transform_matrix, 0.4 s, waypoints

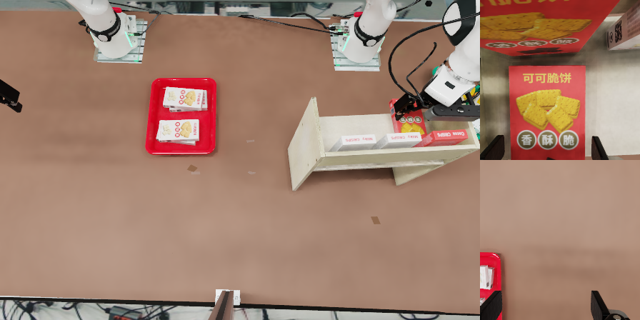R 546 -544 438, 3 1 -100, 3 -100 0, 89. L 475 517 294, 8 0 -100, 1 -100 0, 89. Camera 866 21 1045, -32 0 -95, -2 100 1
right matrix: 0.999 0.033 0.034 0.546 0.033 -0.999 0.005 -0.544 0.034 -0.004 -0.999 0.438; gripper: 0.089
left matrix: 0.997 0.005 0.082 0.475 0.006 -1.000 -0.003 0.517 0.082 0.004 -0.997 0.294; gripper: 0.089

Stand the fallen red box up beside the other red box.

left matrix: 0.997 0.012 0.073 0.480 0.012 -1.000 -0.003 0.518 0.073 0.004 -0.997 0.278
